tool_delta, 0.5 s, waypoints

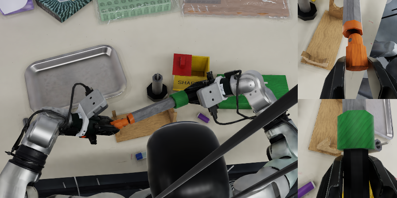R 109 778 443, -80 58 12, -30 -58 76, 27. L -89 756 340, 75 63 20, 45 -27 -85, 23. Camera 908, 0 87 48, 100 0 0

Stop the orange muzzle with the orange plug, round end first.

R500500500500501500473 L506497512500501500477
